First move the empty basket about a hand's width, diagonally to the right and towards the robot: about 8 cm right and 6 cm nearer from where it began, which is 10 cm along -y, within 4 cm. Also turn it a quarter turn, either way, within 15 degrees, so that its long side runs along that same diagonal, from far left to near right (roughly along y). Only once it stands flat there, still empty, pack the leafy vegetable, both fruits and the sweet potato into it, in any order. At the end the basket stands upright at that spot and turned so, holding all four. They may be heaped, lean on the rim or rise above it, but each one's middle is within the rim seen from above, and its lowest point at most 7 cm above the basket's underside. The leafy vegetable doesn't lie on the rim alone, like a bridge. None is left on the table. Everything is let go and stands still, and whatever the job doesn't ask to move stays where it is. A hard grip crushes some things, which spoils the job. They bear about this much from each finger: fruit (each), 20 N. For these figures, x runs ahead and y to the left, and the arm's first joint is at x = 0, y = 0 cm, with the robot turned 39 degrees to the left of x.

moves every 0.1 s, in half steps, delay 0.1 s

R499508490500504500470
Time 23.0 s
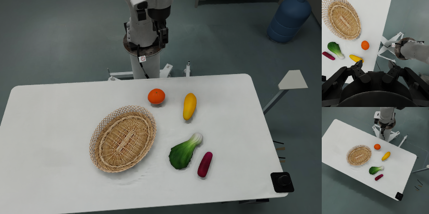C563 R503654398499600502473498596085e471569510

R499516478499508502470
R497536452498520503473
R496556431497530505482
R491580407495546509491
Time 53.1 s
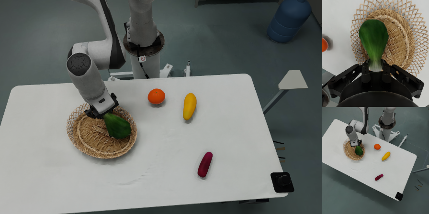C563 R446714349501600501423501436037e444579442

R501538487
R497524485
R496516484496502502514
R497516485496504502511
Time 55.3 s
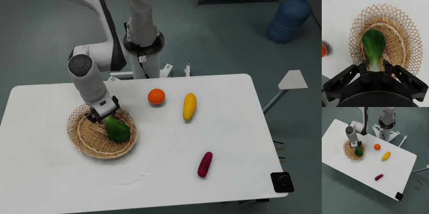C563 R449710344501600496421499438055e445579440

R588428483508522502505
R614454471509534501500
R636472460509542501500
R648482451508548498500
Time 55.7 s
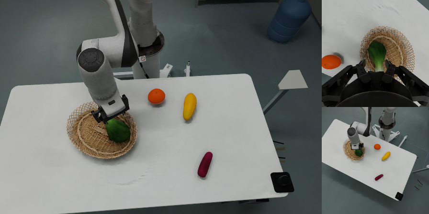C563 R461700338500600496415498448065e452576440

R651488441508554498500
R649494438509558496500e549530427
R644498433509560496500e550540420
R644502430509560496500
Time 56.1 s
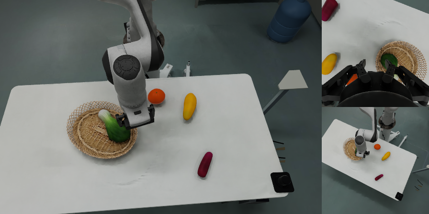C563 R485698329499600496404497472065e460578432

R645502428507562495500
R647504425507562495500
R647504425507560495500
R647506421509558496500
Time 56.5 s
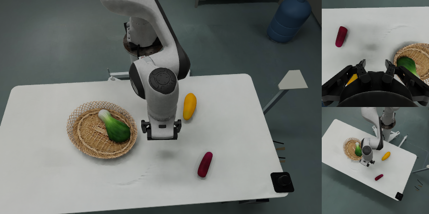C563 R508698318499600496400499502065e469585421

R648508419509554496500
R641516419508548498500
R635524421508544498500
R617538429505536499500
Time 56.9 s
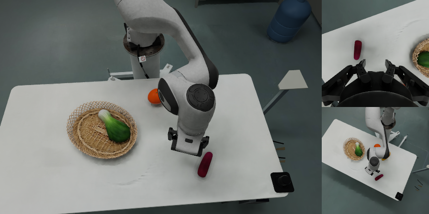C563 R530700308500600497404500528065e480595410

R601548433505530499500e587614444
R575560446505518499500
R556568454505510499500
R538558469506506497500
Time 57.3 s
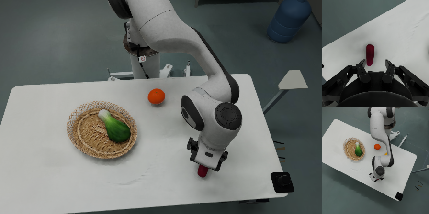C563 R545709300499600498409500541065e491609403

R522546478505504496500
R509520484504504498500
R505498487
R504482489
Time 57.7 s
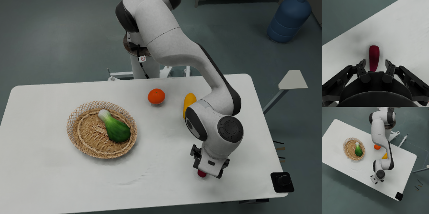C563 R548719298499600499409500542065e495618399

R507476492
R505476496
R505480499
R504482500
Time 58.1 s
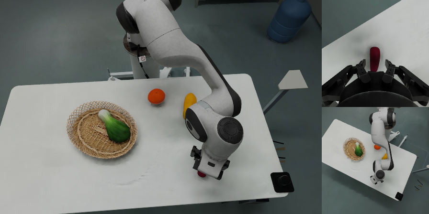C563 R548718297499600498410500543065e495619399

R503488502
R502494504
R502498504
R504500505
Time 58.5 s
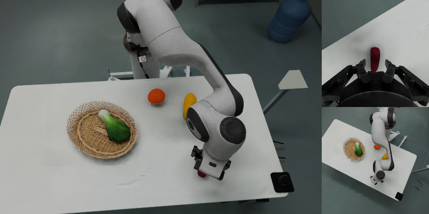C563 R548716296499600499410499543065e496619399

R504500505
hold
hold
hold
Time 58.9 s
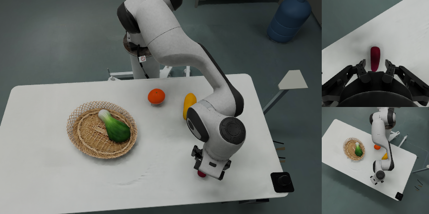C563 R549716297499600500410500543065e496619399

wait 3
R497512501
R500524500501498498500
R500536500
R501546498
R501544494
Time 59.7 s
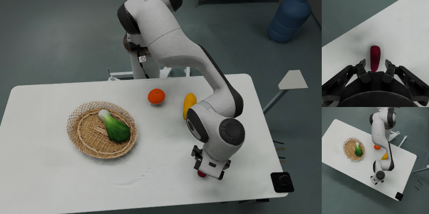C563 R549719298499600501410499543065e496620399

R503540490
R503526483495498497460
R504516481494498499460
R502508480494498499460
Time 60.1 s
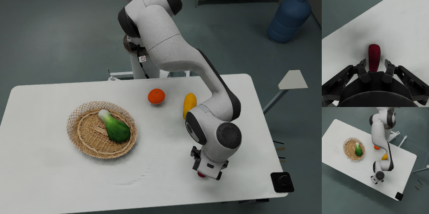C563 R549724300500600503409498542057e496623398

R504504481494498499460
R504502481494500499460
R504504484494500499464
R504504484494500499464
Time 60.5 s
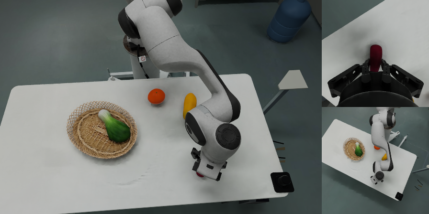C563 R549724299500600503409499542035e496624398

R504504489496500500464
R502492492
R500478496
R499450497
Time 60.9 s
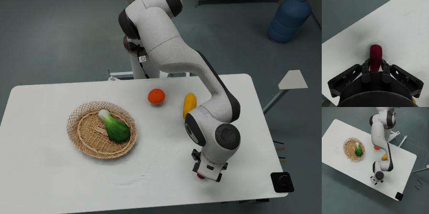C563 R550724297501600501409501542035e496624398

R498424499
R495394504
R493374512
R491382520504498505490
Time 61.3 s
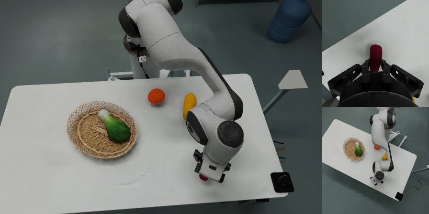C563 R551717294502600498409503542035e497622399

R489400524507498504490
R487436527508500502490
R486464529508500502490
R487484527508500502490
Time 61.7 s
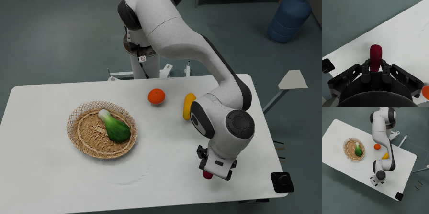C563 R551704294501600496409502542035e497616400

R488490530509500501490
R489490528509500501490
R489490528509500501490
R488488525508500502490
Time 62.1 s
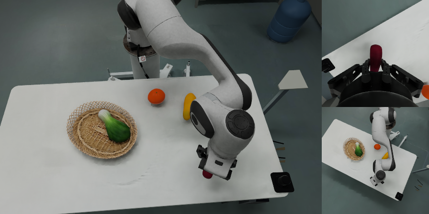C563 R551704294501600498409502542035e496616401

R491488520
R495488513
R498492508
R500496504
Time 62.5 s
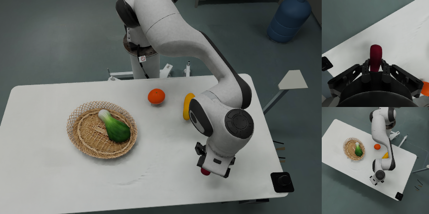C563 R549702297500600501409500542035e495614401

hold
R501504498
R500504496
R500504496
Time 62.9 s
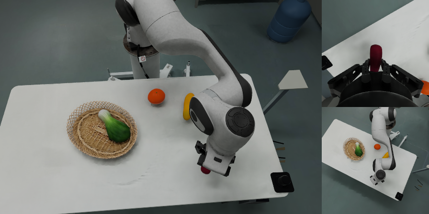C563 R549702298500600501409499541035e495613401

R500502496
R500502496
R503502495
R503502495
R503502495
R491502499
R478500501498504499490
R451498509498506499490
R430496518498510499490
R398490529498514499490
R376484540498520499490
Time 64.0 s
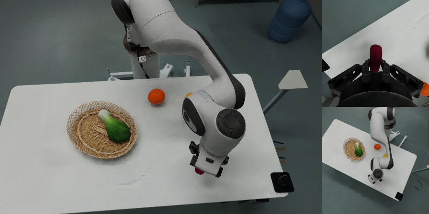C563 R542703298500600501410499544035e491610402

R357482552497524501490
R348480560497528501490
R345482566497532501490
R344482567497534501490
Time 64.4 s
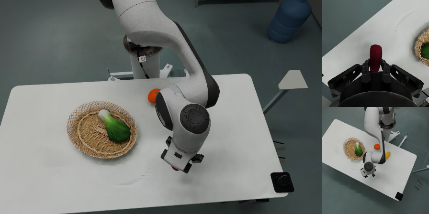C563 R521701301501600502416500554035e480601407

R346484568497536501490
R345486566496538502490
R346488564496540502490e470428568
R345490561496540502490e477436565
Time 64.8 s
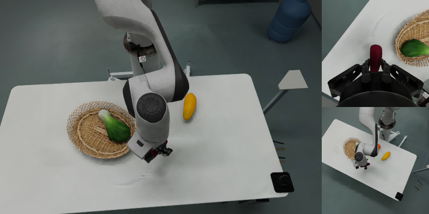C563 R497700308502600502427500569035e471591414

R346492559496540502490
R347492558495538504490
R346494555495538504490
R347498553496536502490
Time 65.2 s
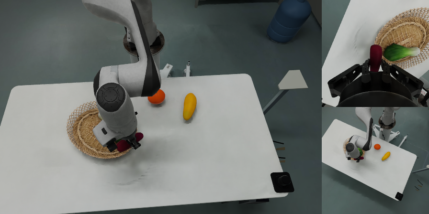C563 R473699315501600502442499581035e466585421

R357500549495534501490
R364500544495530501490
R380510540495524501490
R395516534495520501490
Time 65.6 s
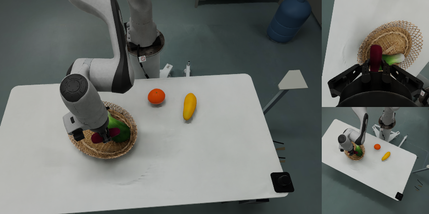C563 R450700322501600502457498590035e460582426

R415536527495516501490
R430552522496512500490
R450574515497508501490
R465592505496504500490
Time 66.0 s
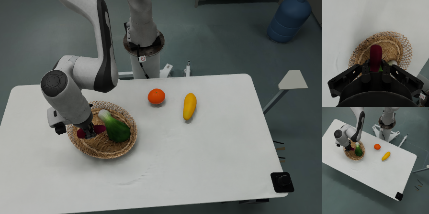C563 R436705327500600502466498594035e456583427

R479594497
R488588493
R492568491e496534467
R490550490e500526472
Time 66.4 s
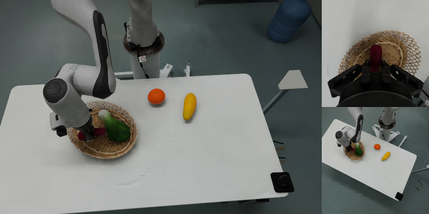C563 R434717329503600501468499595035e453587424

R491530488497496505490
R492516486497496505490
R493508484497496505514
R491506483495498504511
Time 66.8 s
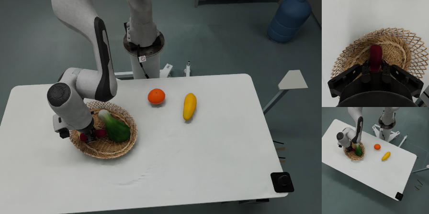C563 R434722330502600502468499595035e453589422

R491504483495498504511
R490504485495498504506
R493506489
R496506491
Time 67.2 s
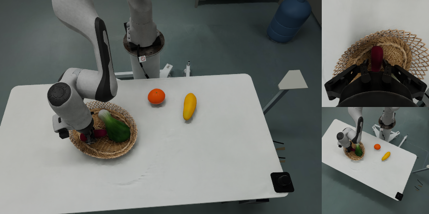C563 R433721329501600500468500595046e453590421

R497506494
R498506496
R497504498
hold
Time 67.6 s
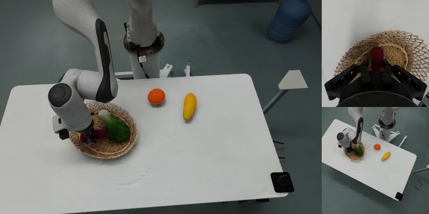C563 R433722328501600500468500595046e454590421

hold
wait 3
R500486500
R500472500
R503438502
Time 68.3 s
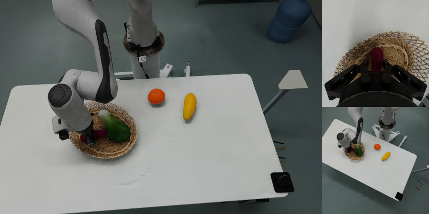C563 R432722327500600499467501594046e454590421

R505408507
R524386518504494498539
R543374529505488496539
R572390544505484496536
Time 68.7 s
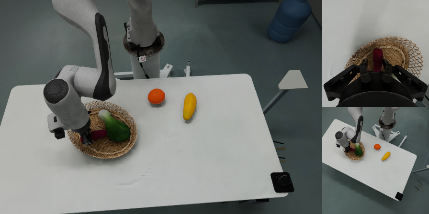C563 R432713325498600498465501594053e455587423

R592412557506480494527
R622444577507474495519
R642466590507468495510
R658480598506462497500
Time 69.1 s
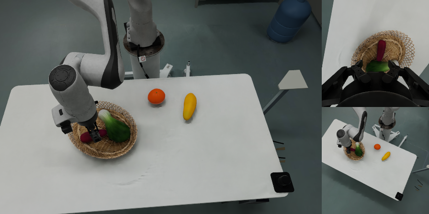C563 R444701327499600497454502589084e461579430

R664482601506458497500
R666484597504454498500
R661484597501452498500
R658486595500450500500
